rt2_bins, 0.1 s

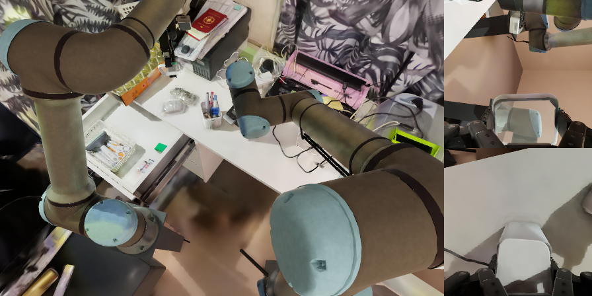R 470 10 101, 18 -16 -97, 54 84 -4, 58. L 464 286 299, -85 -40 -34, -32 -13 94, 75. Camera -13 -1 881, 41 10 -91, 25 -97 0

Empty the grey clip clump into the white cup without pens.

0 127 128 131 137 140 128 202 128 128 128 128 128 128 155
